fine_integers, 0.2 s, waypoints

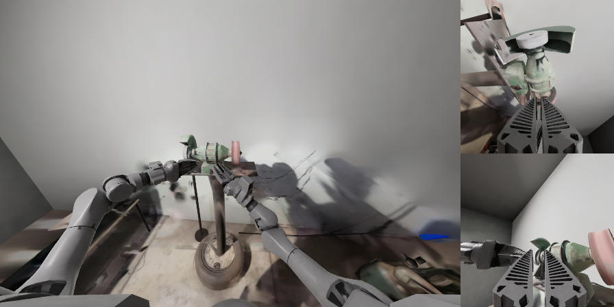R 488 98 147, 62 66 42, 75 -66 -6, 27. L 527 219 144, 77 -62 -14, 4 -17 99, 10. Base. Camera -111 23 490, 91 1 -41, 0 -100 0
48823,9774,14651,-12925,-5084,-19627,2695,52709,21866,14418,16274,6816,7385,966,0,0,0

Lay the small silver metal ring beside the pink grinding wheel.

48704,10621,14925,-12704,-5024,-19674,2900,52385,21200,14738,15853,7185,6691,686,-4,-1,-6
